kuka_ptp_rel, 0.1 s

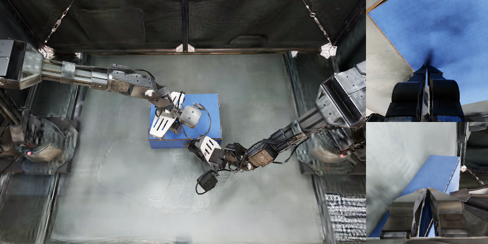R joints 18 19 42 61 -42 -119, -10 -12 58, 36 79 -50, 21 45 87, 0. L joints 8 13 16 -14 45 40, 27 20 95, -14 -31 -94, 91 -42 0, 0. Camera -295 -15 828, 43 2 -90, 1 -100 -2

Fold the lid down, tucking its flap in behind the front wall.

L: PTP_REL {A1 -0.07, A2 0.12, A3 0.08, A4 0.40, A5 0.15, A6 0.03}
